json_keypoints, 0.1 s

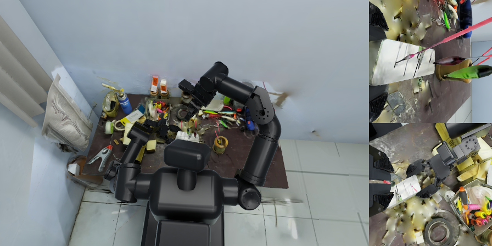R 426 10 282, -2 29 -96, 83 -52 -18, 5. L 417 59 36, -4 -87 -50, -100 5 0, 63. Camera -181 2 1260, 50 3 -86, 7 -100 1
{"right": {"points": [428.6, -24.7, 396.4, 415.6, 16.9, 283.9, 436.6, 3.7, 279.4]}, "left": {"points": [422.0, 163.0, 95.3, 375.5, 61.1, 35.5, 458.4, 57.1, 35.5]}}

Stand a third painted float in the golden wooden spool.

{"right": {"points": [397.8, -27.1, 404.5, 385.8, 12.8, 291.5, 402.7, 2.8, 287.9]}, "left": {"points": [422.0, 162.8, 95.6, 396.1, 59.9, 35.7, 437.8, 57.9, 35.7]}}
